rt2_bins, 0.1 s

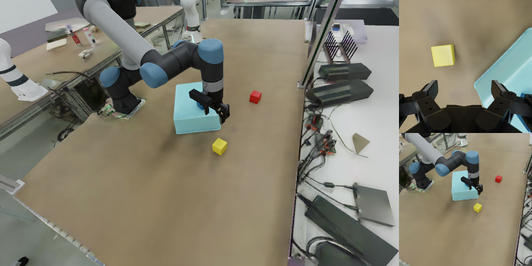R 636 -69 161, -1 0 -100, -93 36 1, 80. Camera 839 -547 667, -34 56 -76, 91 40 -11

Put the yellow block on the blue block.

0 130 125 116 129 127 131 16
